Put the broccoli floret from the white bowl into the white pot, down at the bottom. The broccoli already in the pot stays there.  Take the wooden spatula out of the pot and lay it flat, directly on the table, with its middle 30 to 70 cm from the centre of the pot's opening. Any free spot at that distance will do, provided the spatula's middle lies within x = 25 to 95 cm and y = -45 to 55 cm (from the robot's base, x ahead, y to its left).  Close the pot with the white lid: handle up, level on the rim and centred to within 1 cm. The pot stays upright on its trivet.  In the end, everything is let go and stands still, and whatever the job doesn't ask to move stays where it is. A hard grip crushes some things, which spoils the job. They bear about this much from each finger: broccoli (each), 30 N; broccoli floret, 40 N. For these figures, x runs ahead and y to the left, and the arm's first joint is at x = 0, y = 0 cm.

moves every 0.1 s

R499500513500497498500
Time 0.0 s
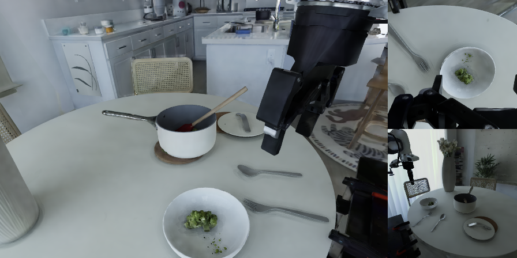C529 R530551314486599495425486435084e649446291

R497500526500493497500
R496500541500490495500
R493499550499488494500
R492498553499487492500
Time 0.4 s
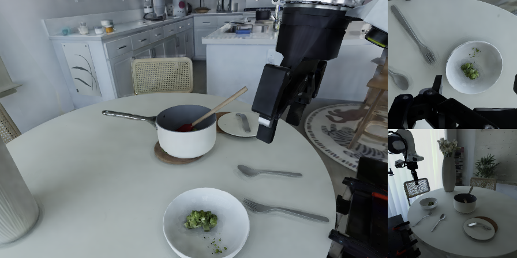C529 R530552324489599495430489429084e644444294

R493498540499489493500
R492498539499489493500
R493498541499488493500
R493497547499487492500
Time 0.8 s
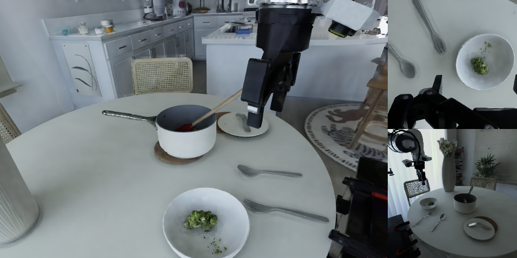C529 R528552335494600494438492422084e636442299

R494497541499489493500
R493498543498489493500
R493499545499488493500
R493498549499487492500
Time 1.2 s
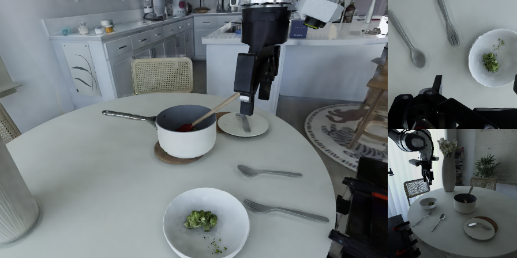C529 R527552347500600494446495416084e628441304

R494498541499489493500
R494498543499489493500
R494498545499488493500
R494498550499487493500
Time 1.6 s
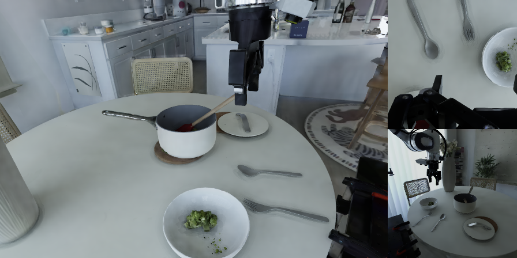C529 R525552359506600494455497411084e620441310

R494498542499489494500
R494499544499489493500
R494500546499488492500
R494501551499486492500
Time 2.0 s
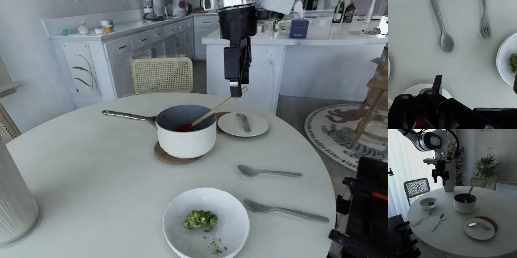C529 R524552371512599495465499406084e613443317

R494501543499489493500
R494503545499489493500
R494504546499488493500
R494504551499487493500
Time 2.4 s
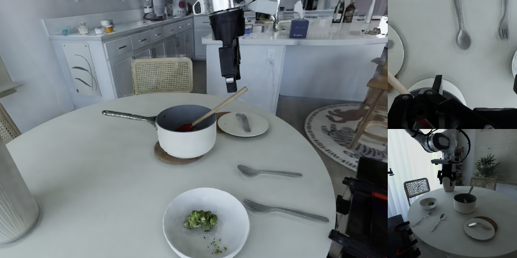C529 R523554382517598496475500403084e606445323

R494503543499489494500
R494505544499489493493
R494507546499488493493
R494508550499487492495
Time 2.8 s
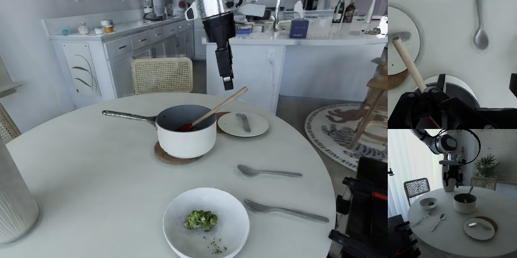C529 R522556394523597498486501401077e599449330

R495507543499489493500
R495508542499490494500
R495507540499490494500
R495506538499490494500
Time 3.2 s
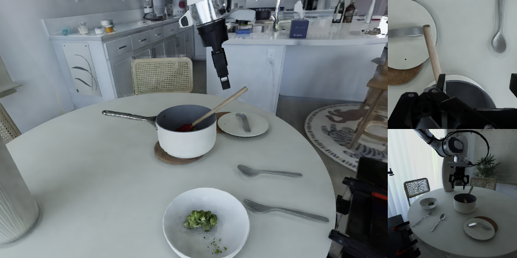C529 R521559405527596500496501400077e593454336

R496505534499491494500
R496505530499493495500
R497502522500495496500
R498501519500496497494
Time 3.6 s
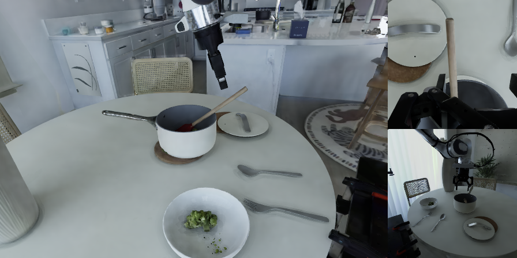C529 R519562411530595501502501400076e589458340

R499500517500496497494
R500499516500496497500
R501499517499496497500
R501500517499496497500
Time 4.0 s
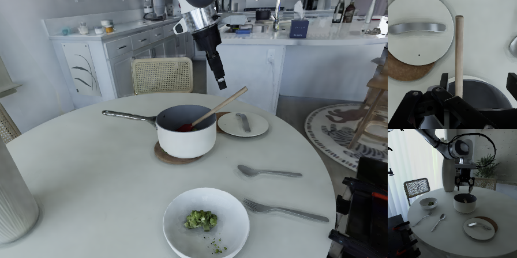C529 R519562414532595502505501400071e587460342

R501501517500496497500
R501500515500497497500
R501499512500498497500
R501498509
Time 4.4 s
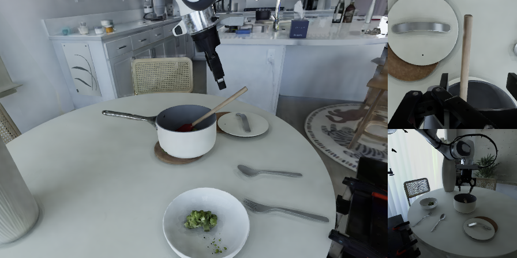C529 R519563417533594503507501400071e586461343

R502497508
R502497507
R502497506
R502497506
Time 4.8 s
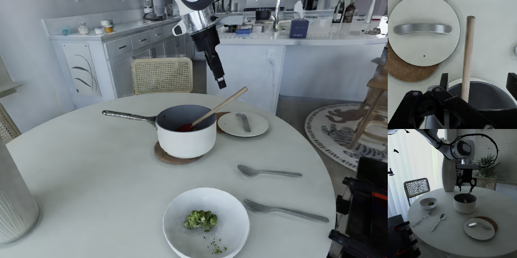C529 R519563418534594503508500400071e585462344

R501499504
R500500502
hold
hold
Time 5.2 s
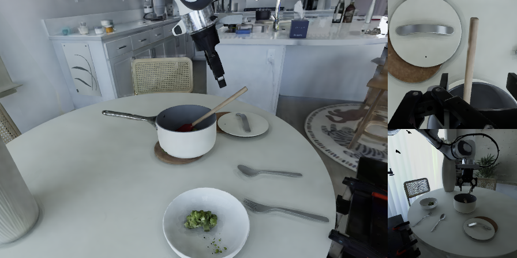C529 R519563419534594503508500400071e585463344

hold
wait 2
R504510499500500501493
R508520499500500501493
R511529500500500501485
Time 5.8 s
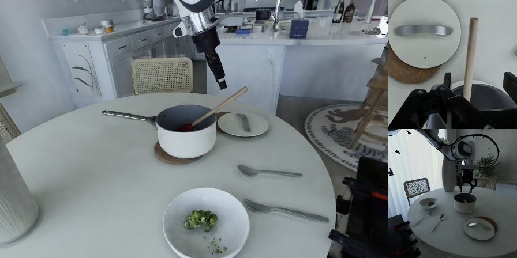C529 R520565418535594502508500400063e585463345

R512532500500501501491
R511530501501501501493
R509524500
R505516500
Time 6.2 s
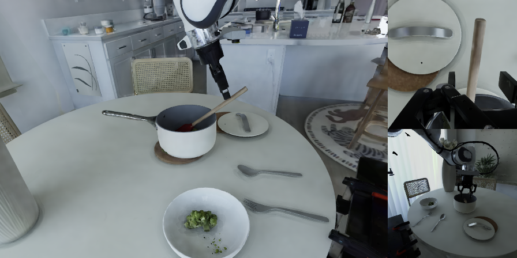C529 R523573419536593501508498400055e584464346

R504512499502501502494
R503510499502501502494
R504511499502501502500
R505512500502501502500
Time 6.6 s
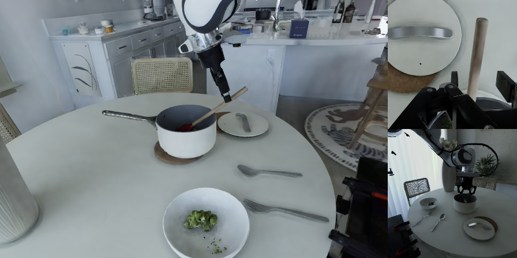C529 R524575419536593502508499400049e584464346

R505513500502502502500
R505513500502502502500
R503510500502502502490
R502508499502502502490
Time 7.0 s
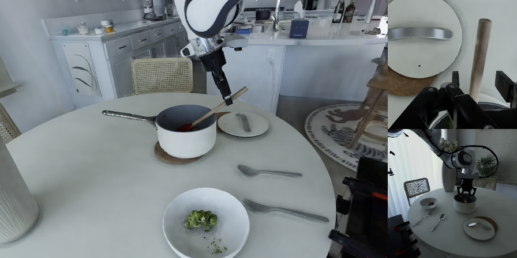C529 R525578419536593501508498400042e584465347

R501505499502502502492
R501504499502502502500
R500504499502502502500
R500504499502502502500
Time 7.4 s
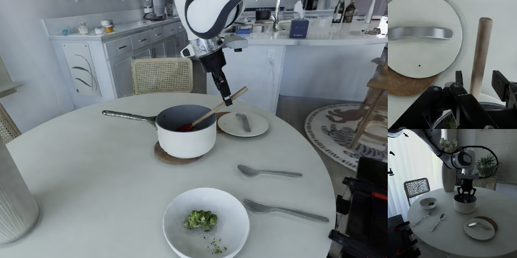C529 R525578419535594502508499400038e584465347

R501503499
R502501499
R502498499
R502497499
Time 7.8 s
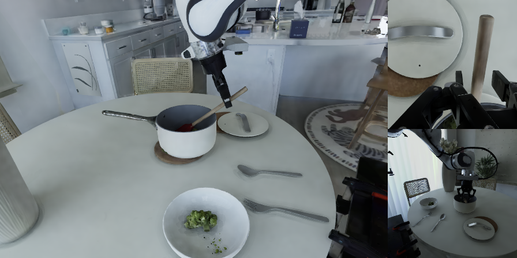C529 R525580419534594502506500400038e584465347

R501496499500500501490
R501497499500499500490
R501498499500499500493
hold
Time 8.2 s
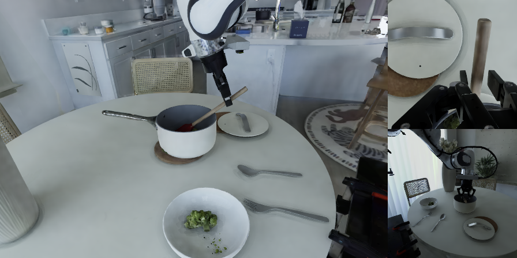C529 R525579419534594503506500400028e585464346

hold
hold
hold
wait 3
R499500500500500500471
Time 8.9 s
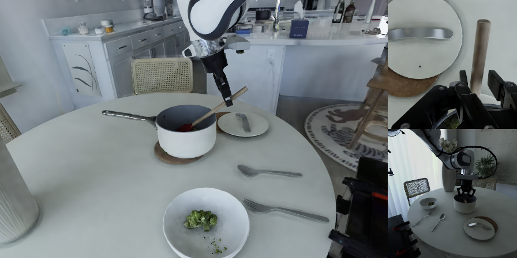C529 R525579419534594503507500400027e585464346

R499500500500500500471
R499500500500500500474
R499500500500500500484
R499500500500500500486
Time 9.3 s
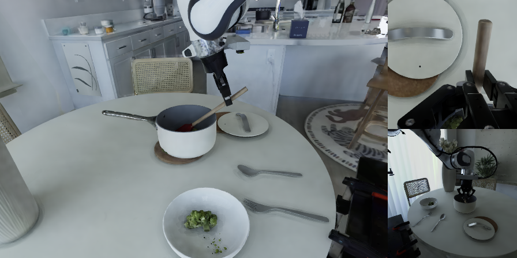C529 R525579419534594503507500400014e586463346

R499500500500500500486
R499500500500500500486
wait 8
R506490501499500503490
R514479501499500506490
R518464501499500514490
R522451499498501521490
R521445494497501526490
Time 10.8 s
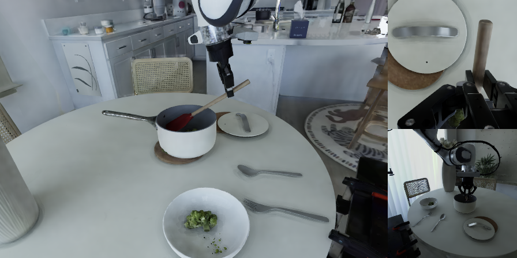C529 R527570421523597503508501400014e592458343

R518444489497502528490
R504454476498506527490
R492465465499510525490
R490480466499508518490
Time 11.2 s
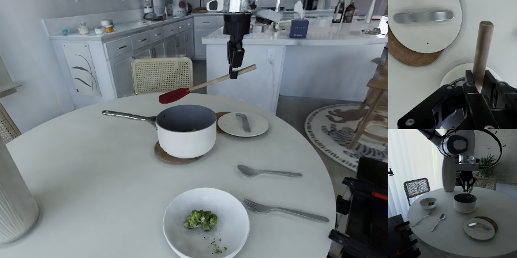C529 R527556418497600502502502400014e604449334

R485494463499510512490
R482503463500512508490
R476507461500516506490
R479506467499513505490
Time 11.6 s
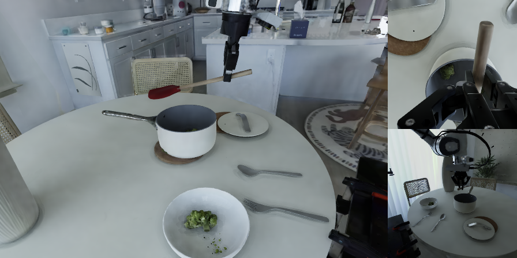C529 R520556408490599503493503400014e607446329

R478506466499514504490
R478505467500515504490
R475506464500517504490
R481505470500514504490
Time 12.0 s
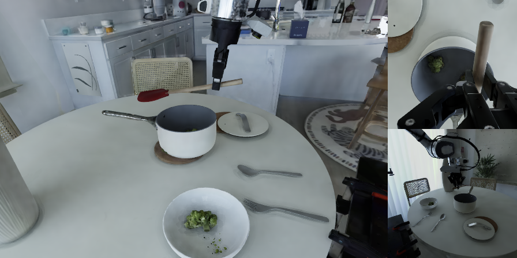C529 R512559398487599505480502402014e606446327

R481505470501514503490
R481505470501515503490
R478506468502516503490
R482505473501514502490
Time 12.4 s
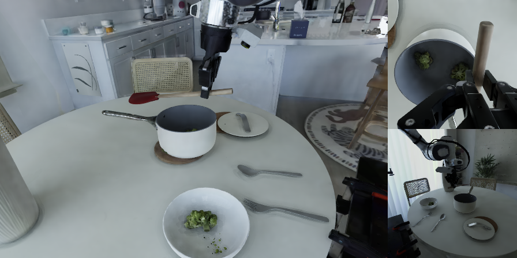C529 R504560389485599507468502405014e604446325

R481507472501514502490
R479508472501515502490
R475510470501516503490
R478510475501513502490
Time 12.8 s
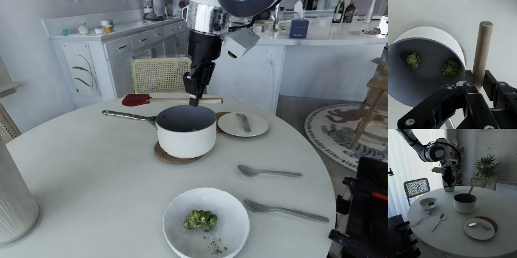C529 R497562380483598511456502410014e602446324

R477511475501513502490
R476512475501514502490
R472513472501516503490
R475511477500513502490
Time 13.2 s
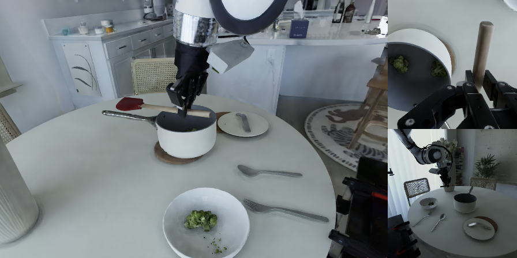C529 R490565370483598514446503416014e599447323

R473512476500513502490
R471513477500513502490
R468515474500513502490
R472514480500511502490
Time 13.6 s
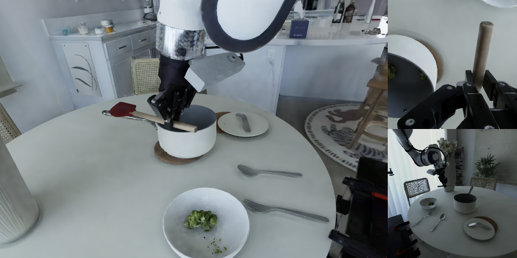C529 R483568361482597516437502422014e594449323

R472516479500510502490
R471519480500510501490
R469521477501510501490
R473519482501509501490
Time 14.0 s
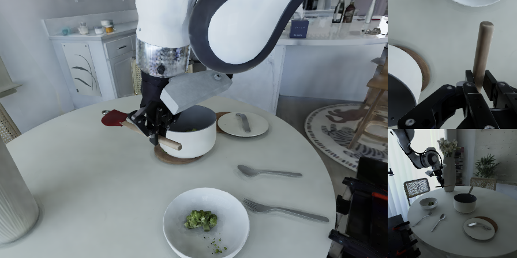C529 R476572352482597518432501427014e588452322

R473522483501508501490
R473524483500507501490
R470527482500506501490
R475523486501505500490
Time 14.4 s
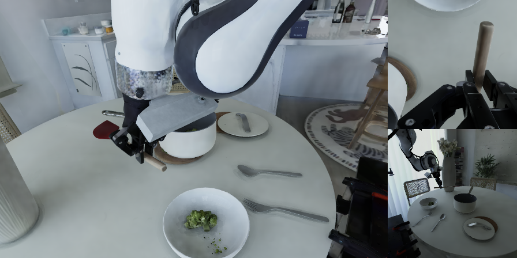C529 R469578344482597518429500430014e582456322

R474526486501504500490
R473528485501504500490
R471532483501504500490
R475528488501503500490
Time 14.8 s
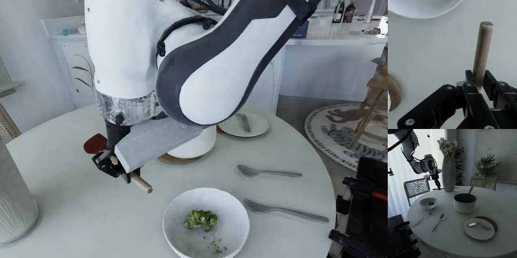C529 R463586337482597518428500431014e575462321

R475531488
R475533488
R473536486501503500490
R477542489501503500490
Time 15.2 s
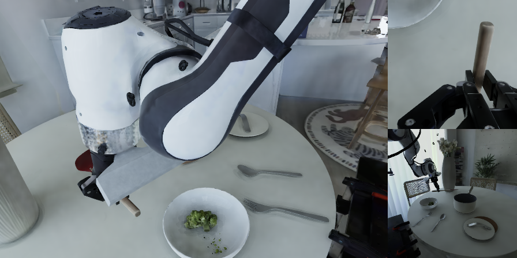C529 R457594331483597518428500431014e568468319

R481543494
R485541500502502500490
R489530505502502501490
R491525507502502501490
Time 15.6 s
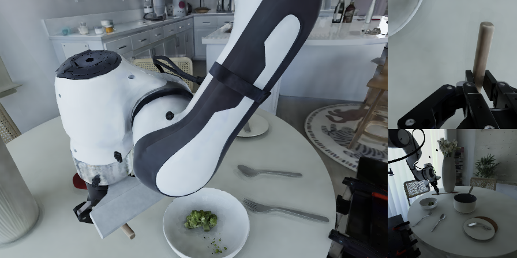C529 R454605328483597518428500431014e562475318

R493520508502503501490
R495518508502503500490
R496517507
R496513507
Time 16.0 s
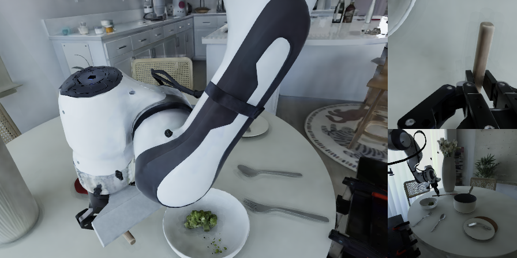C529 R454610328483597518427500431014e559478318

R496512506
R496512507
R496513507
R497514507
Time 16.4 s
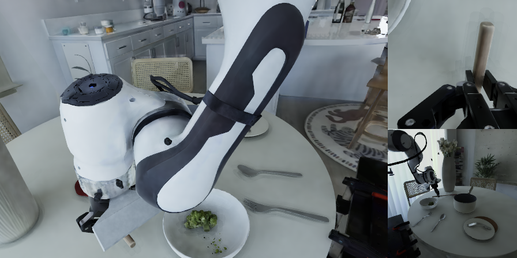C529 R453612328483597518427500431014e558480318

R498513507
R498511506
R498509506
R498507506
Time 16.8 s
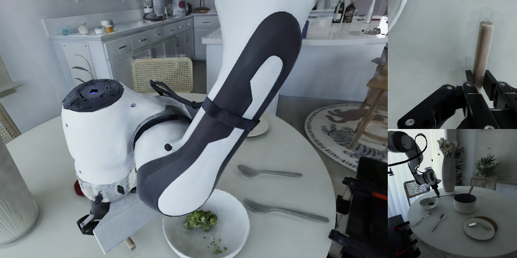C529 R453613328483597518427500431014e558481318

R499506506
R499506506501502500528
R499505506501502500528
R499504504501501500527
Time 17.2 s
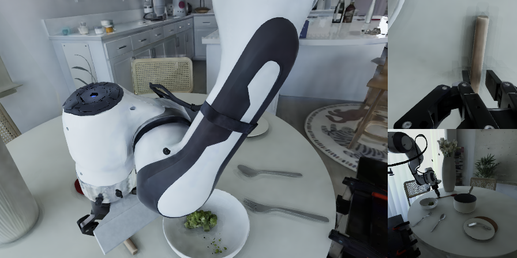C529 R453615330483597519426501432027e557482318

R499502502500501500519
R499500500500500500510
hold
hold
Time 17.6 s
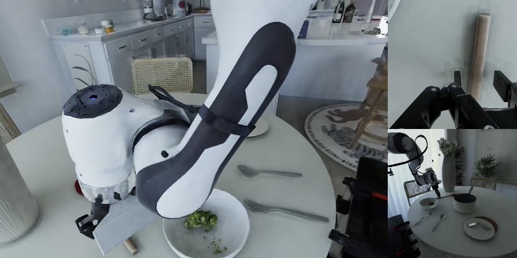C529 R453615330483597520426501433042e557482318

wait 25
R501487500
R501476500
R501456500499497499500
R502441499498494497500
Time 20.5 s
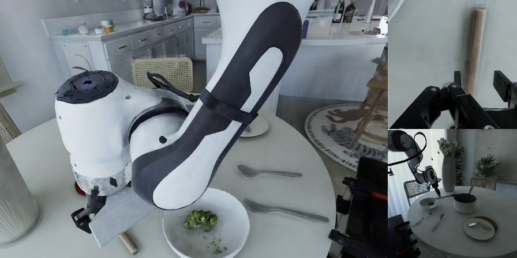C529 R452608330483597520428501431042e559478318

R508431500496490495500
R514428500495486494500
R528444501494485493500
R540463501495485493500
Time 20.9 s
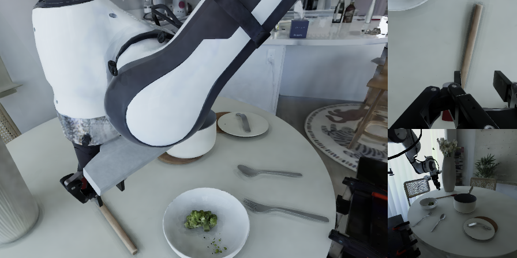C529 R455588330486598514438503422042e568468321

R547479501495486494500
R551493500495488494500
R553499500495489495500
R552501500496490496500
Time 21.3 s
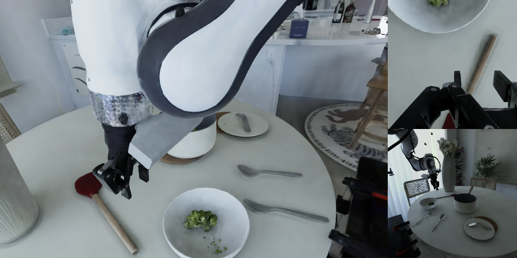C529 R470585330492599509449504414042e577460323

R551504501496490497506
R548506501496490498506
R546508501496490498505
R531505501497493500500
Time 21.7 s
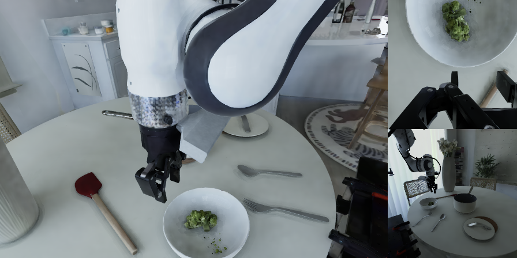C529 R485588331498600505460504409048e584455323

R525506501497494501512
R520507500497495501512
R518509500497495501511
R515508501497496502500
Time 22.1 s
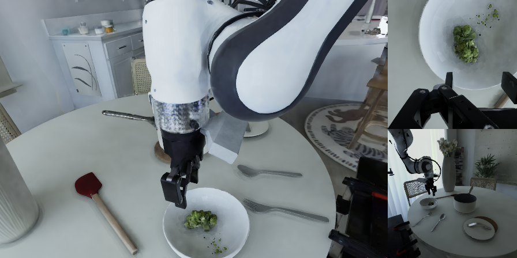C529 R494591331501600504466504406060e587453323

R510507501497497502500
R504503501498499503500
R500502501498499503508
R499501500498499503508
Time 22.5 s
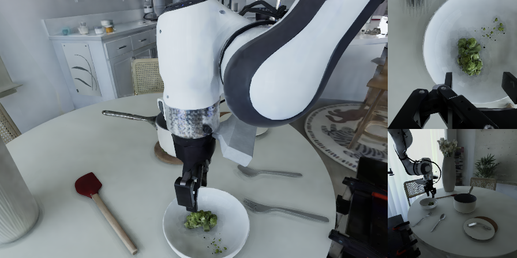C529 R498594331502600503470503405065e588453323

R498501501498499503506
R498502501498500503500
R498502501498500503500
R498502501498500503500
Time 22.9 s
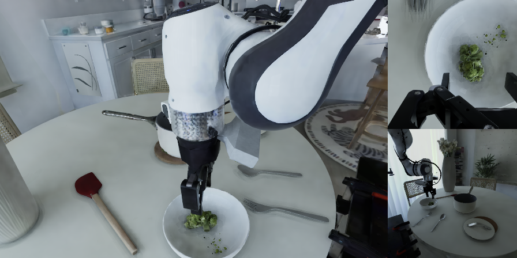C529 R501595331503600502472503404068e588453323

R496501501498500503500
R493499501498501504500
R491498501499501504500
R490497501499501504500
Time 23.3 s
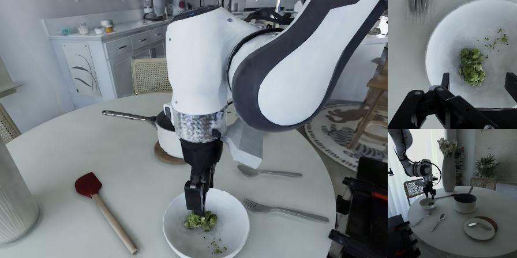C529 R502596331503600501473502404068e588453324

R490497501499501504500
R490497501499502504500
R492497501499502503500
R495498501
